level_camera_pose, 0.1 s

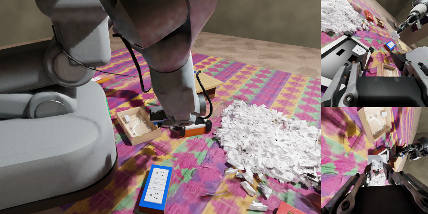R 64 486 699, 3 67 74, -7 -74 67, 31. L 75 504 916, 21 43 -88, -70 -56 -45, 66. Camera 663, 0 51 86, 100 0 0
R516622425503567574493426567031 L519626479521543412430444455066

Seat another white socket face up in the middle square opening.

R516619430502559581491420559000 L517623480525537410435438456066
